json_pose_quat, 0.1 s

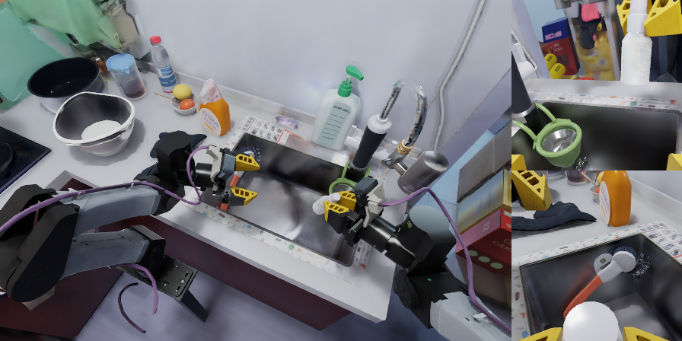R 251 -42 200, 40 90 -17, 91 -41 -4, 21. L 236 138 190, 35 -93 -7, -93 -34 -17, 60. Camera -82 -16 717, 53 25 -81, 42 -91 0
{"right": {"position": [0.251, -0.042, 0.200], "rotation": [0.363, -0.651, -0.404, -0.530], "gripper": 0.021}, "left": {"position": [0.236, 0.138, 0.190], "rotation": [0.338, 0.565, -0.467, 0.591], "gripper": 0.060}}

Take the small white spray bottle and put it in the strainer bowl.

{"right": {"position": [0.261, -0.029, 0.224], "rotation": [0.363, -0.628, -0.401, -0.560], "gripper": 0.000}, "left": {"position": [0.238, 0.127, 0.195], "rotation": [0.341, 0.538, -0.475, 0.607], "gripper": 0.062}}
